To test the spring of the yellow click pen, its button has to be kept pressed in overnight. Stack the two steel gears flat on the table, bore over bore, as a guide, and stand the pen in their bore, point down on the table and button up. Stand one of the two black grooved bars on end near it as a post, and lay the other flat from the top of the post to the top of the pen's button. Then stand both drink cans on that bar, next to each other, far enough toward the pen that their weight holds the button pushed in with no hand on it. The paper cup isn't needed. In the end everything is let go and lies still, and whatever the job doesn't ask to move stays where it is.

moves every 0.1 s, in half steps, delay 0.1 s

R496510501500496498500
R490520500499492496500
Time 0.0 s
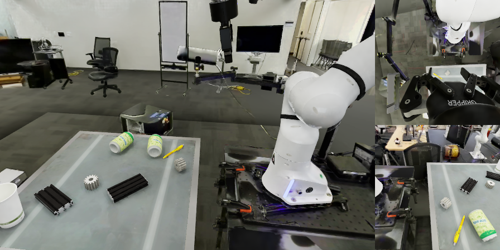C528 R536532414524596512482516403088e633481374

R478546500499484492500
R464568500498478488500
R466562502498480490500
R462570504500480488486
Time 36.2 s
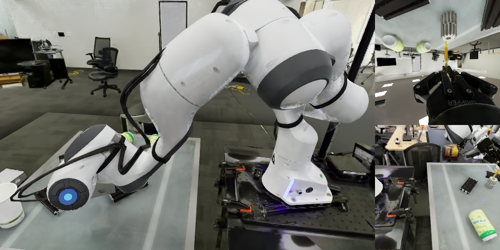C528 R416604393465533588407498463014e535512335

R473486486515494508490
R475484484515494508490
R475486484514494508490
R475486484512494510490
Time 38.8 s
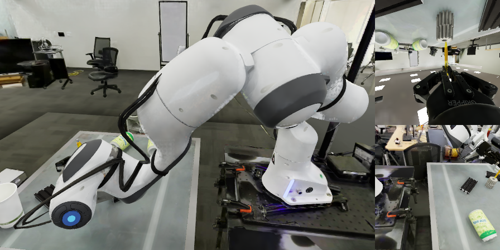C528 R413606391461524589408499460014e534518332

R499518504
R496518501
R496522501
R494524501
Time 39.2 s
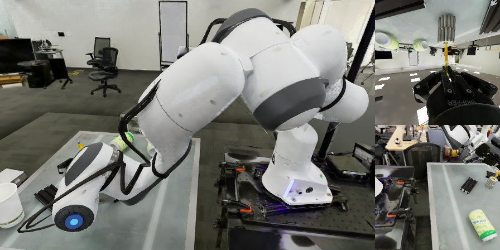C528 R414608391461523589408500460014e533520332

R494526503
R495526505
R495522505
R495522505
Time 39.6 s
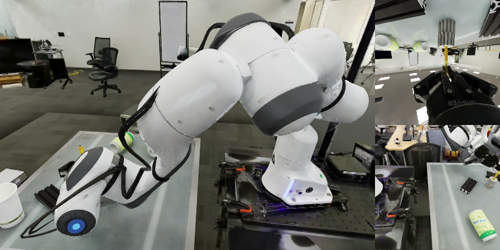C528 R414610391461523589408501460014e533521332

R494524503
R494526503
R494528503
R495526505
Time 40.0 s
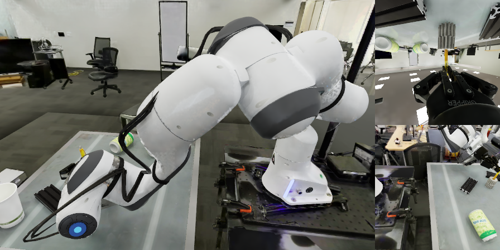C528 R414613391461523589409501460014e532523331

R495528505
R495528505
R494528503
R494530503
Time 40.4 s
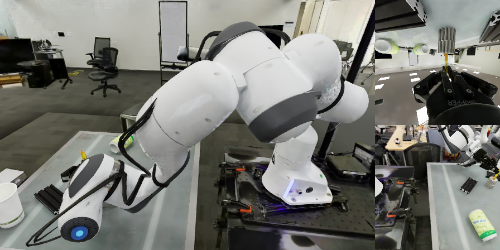C528 R414615391461523589409501460014e531525331

R494528503
R495528505
R497528505
R497526505
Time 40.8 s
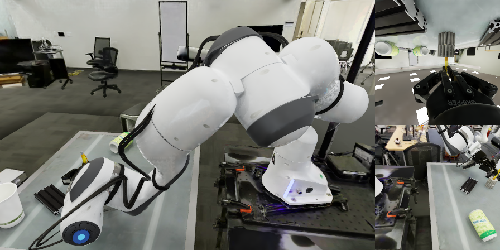C528 R414618391460522589409501459014e531526331

R498524502
R498522502
R498518502
R498514502
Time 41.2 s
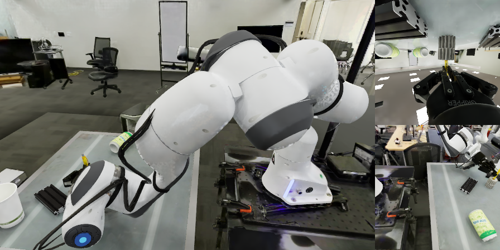C528 R414620391460522589409501459014e530528331

R498512502
R496510503
R499510504
R498508502
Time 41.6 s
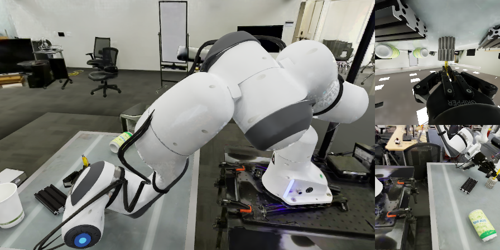C528 R414621391461523589408500460014e530528331

R498506502
R500504498
hold
hold
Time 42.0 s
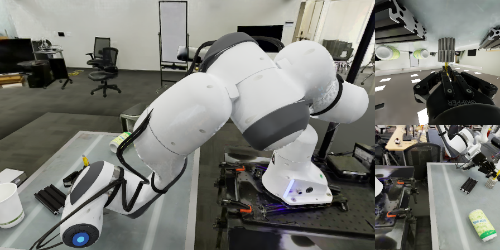C528 R414621392462524589408499461014e530528332

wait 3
R500502502
R500504502
R503504504
R503506506
R503506506
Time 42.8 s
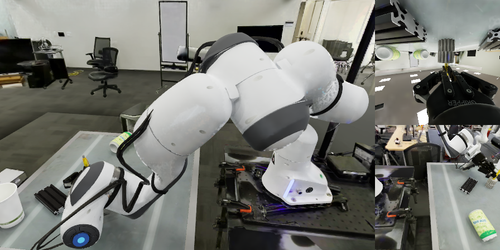C528 R414622391461524589408500460014e529528332

R503504506
R503504506
R503504506
R503504506502500498540
R503504506502500498540
R503504506502500498540
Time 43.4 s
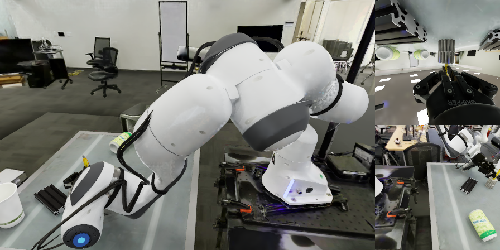C528 R414622392461524589408500460019e529529332

R503502504500500500531
R500498500500500500522
R500496500500500500513
R500496498500500500505
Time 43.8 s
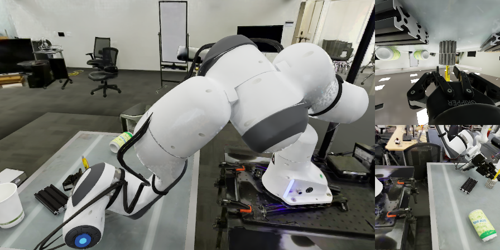C528 R415623392462524589408501460055e529529332

R500496498
R500496498
R500496498
R500496498
R500496498
R500496498
R500496498
R505496495
R513494492
R519492481
R525490469
R533486458
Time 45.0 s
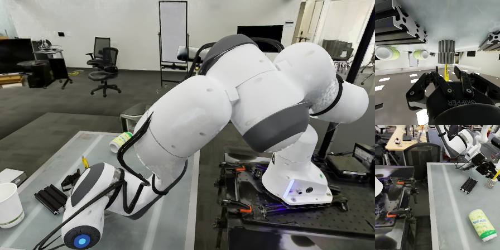C528 R414622390461524589409500459055e530529331

R541484453
R542484460
R539488469
R535490468497498494500
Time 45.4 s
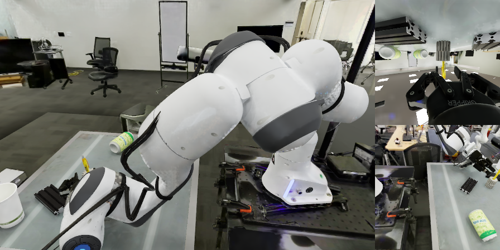C528 R416621384460524588409500458055e533527329

R530490462492492491500
R503498459483482485500
R477506457476472480500
R453510463472466476532
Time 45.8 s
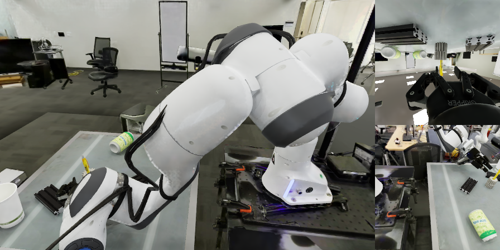C528 R416620376454531583413502452055e534523329

R442514471471462474532
R441516474471462472530
R447516475471466474520
R459514474478472479511
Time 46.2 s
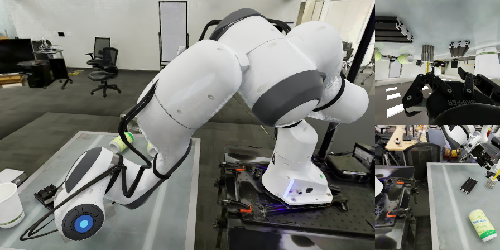C528 R406622371445548568424504436084e532517335

R465512473481474481500
R471516472483474483500
R475518474483476485500
R481518481488480488500
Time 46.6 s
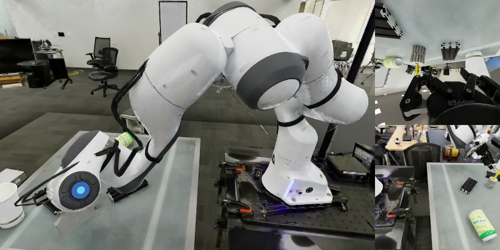C528 R400623368442560555433503426087e528514342

R486520488488482488500
R490524491488482490500
R493526495488482488500
R496526499490484490500
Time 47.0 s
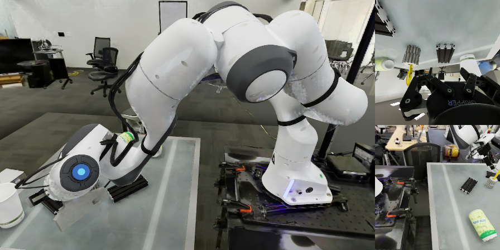C528 R397624366440566546439501421087e526513347

R498524500492486489500
R500522498492488491500
R503520495495492493500
R505516495497494496500
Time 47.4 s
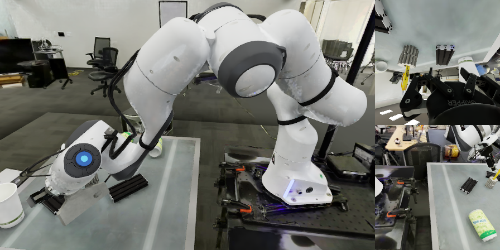C528 R396626367440570540444500417087e524513351

R508514497
R508514497
R508514499
R508514499
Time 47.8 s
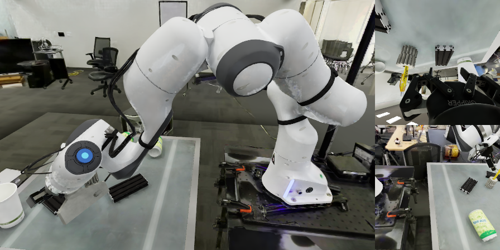C528 R396626366440570539445500416087e523513352

R508514501
R506512501
R507510503
R505508503
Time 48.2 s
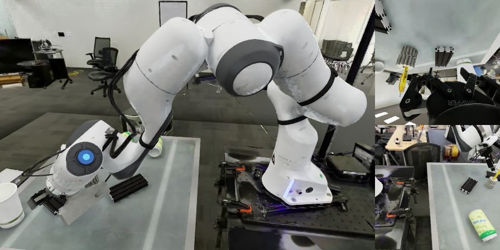C528 R397627366440570538446501416087e523513352

R505506503
R502502502
hold
hold
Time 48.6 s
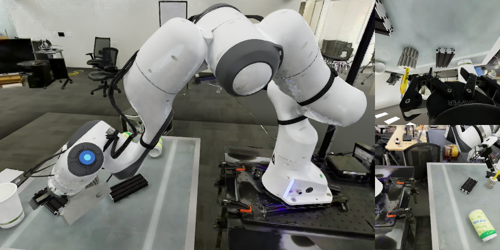C528 R397628366441571539446500416087e523513352

hold
R494516503
R489532506
R484550511
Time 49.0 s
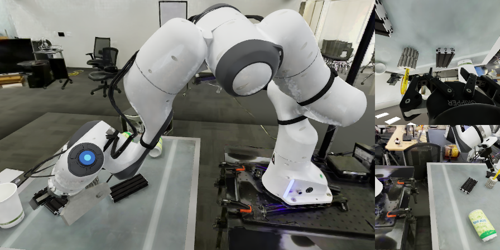C528 R397628367441571539445500416087e523514352

R474560513500500500500
R467558512
R465554510
R466540504
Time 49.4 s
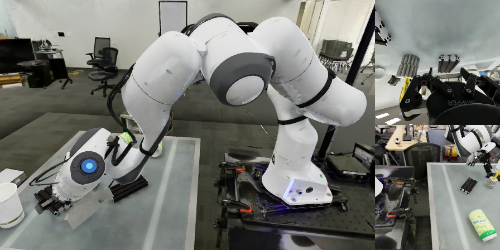C528 R397637370442571540445501417087e520519352

R469530499
R473518496
R477510494
R481506493
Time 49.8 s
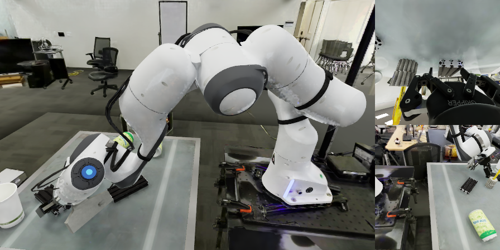C528 R395640370442571540445501417087e518523353

R483502495
R483502495
R485502494
R487504496498500502460
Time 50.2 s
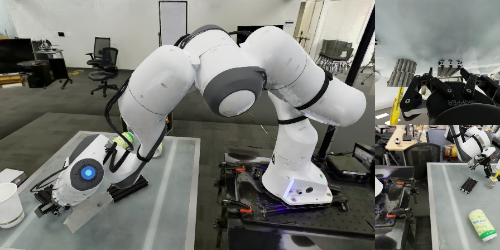C528 R394640370441571539445501417087e518524353

R491504497498500500460
R496504499500502500460
R498502500500500500460
R500500500502500500460
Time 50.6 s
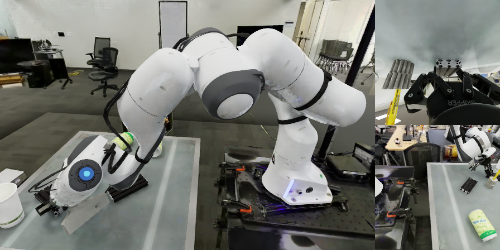C528 R393641370441571539445499417063e518525353

R502498502502500500460
R502498502502500500460
R502498502502500500460
hold
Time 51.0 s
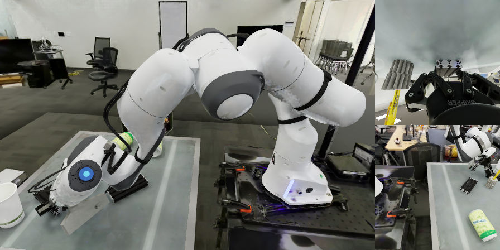C528 R393641370441571539445499417062e517525353

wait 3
R502492502
R502484502
R502462502495504497490
R502440502489508494490
R507412505474516492490
R512392510465524488490
R523380518457528485490
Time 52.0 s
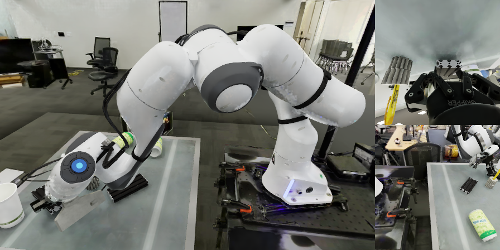C528 R391635369445575536439493421062e518520359

R532376521455528483490
R540380522455528483490
R548386520454528481490
R552392520454526481490
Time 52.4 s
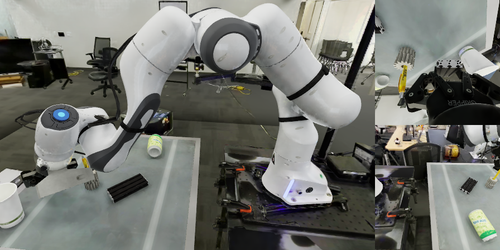C528 R391621373453584526428481433062e519509370

R554396519454526481490
R555396523457526483490
R555398527457526483490
R556400531457528483490
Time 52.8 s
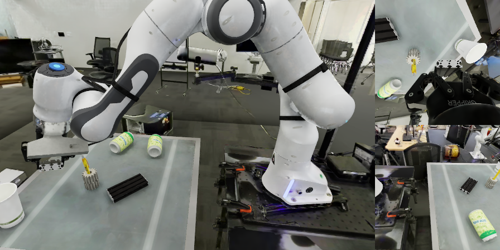C528 R394605378463593509417472452062e525499383

R559404535457528483490
R560408541457528483490
R562412544455526483490
R565418550455528483490
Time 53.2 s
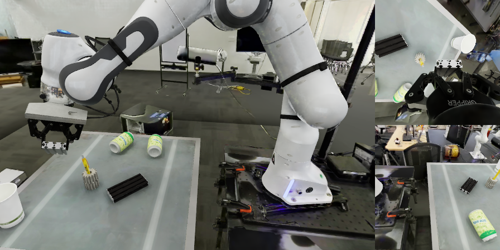C528 R399592384470595491409469473062e531493391

R566424554455528485490
R569438559457528485490
R572448563457528485490
R574470565457528483490
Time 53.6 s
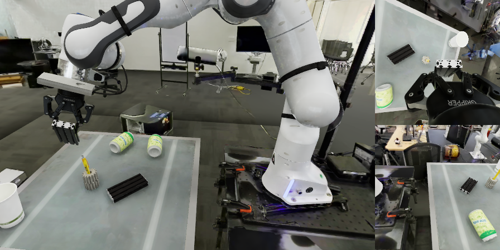C528 R406584395474593473404471494062e536490399

R574486567457528483490
R572510563455528483490
R567528558455528483490
R556546545455528485490
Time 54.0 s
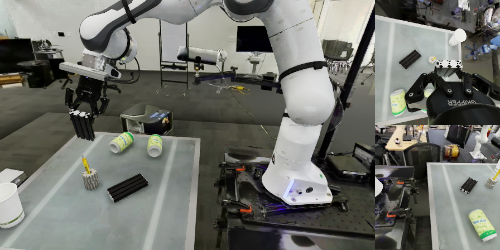C528 R414584407475586456403479514062e539489406

R546562535455528485490
R534576521457526485490
R524582510459524487490
R514584500468518489490
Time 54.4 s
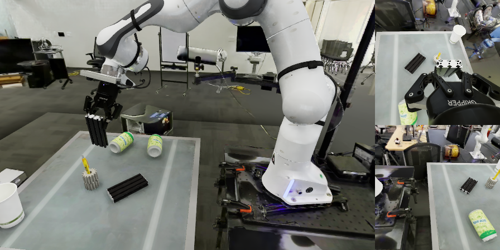C528 R420596413473577443405490531062e539493414

R509576492476514492490
R502554489485508494490
R496540490491506497490
R491530495496504499490
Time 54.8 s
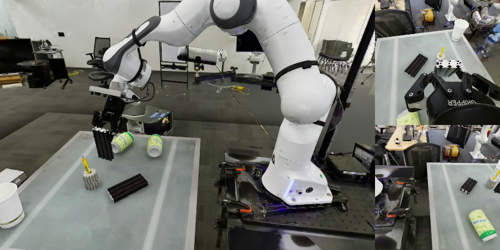C528 R422607413473573437406496535062e536498418

R489524498
R490518500
R490516500
R490514500
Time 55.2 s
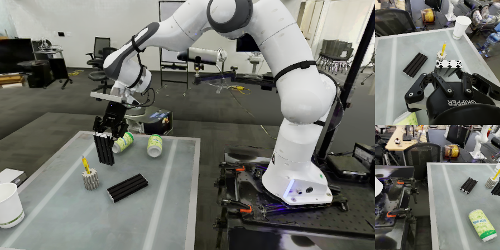C528 R422613412473572436407497535062e534501420

R490512500
R490512500
R490508500
R490506500
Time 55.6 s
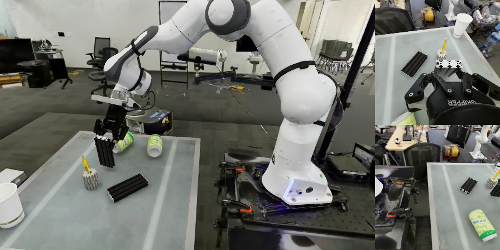C528 R422615412473572436407497535062e533503420

R489506498
R489502498
R491500497
R491496497
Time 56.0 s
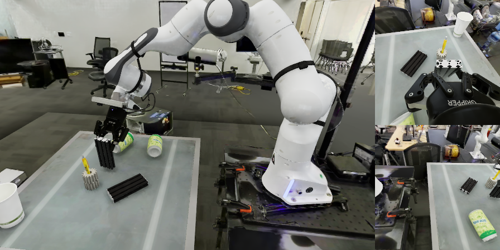C528 R422617412473572436407497535062e533504421

R492494499
R492494499
R492494499
R492496499
R496498499
